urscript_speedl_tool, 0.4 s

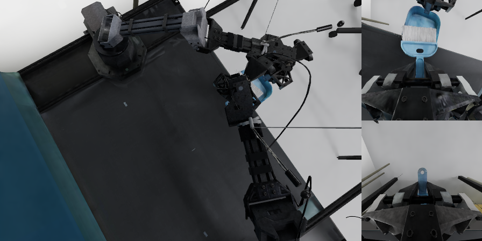R 369 842 340, 10 99 7, 52 1 -85, 22. L 188 702 208, 22 97 12, 74 -8 -67, 24. Camera 792, 0 98 18, 100 0 0

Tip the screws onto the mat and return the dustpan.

speedl(in_tool([0.000, 0.000, 0.000, 0.00, 0.00, 0.00]), a=5) # right
rq_move(255) # right
speedl(in_tool([-0.068, 0.130, -0.033, -0.01, 0.08, 0.00]), a=5) # left
rq_move(255) # left
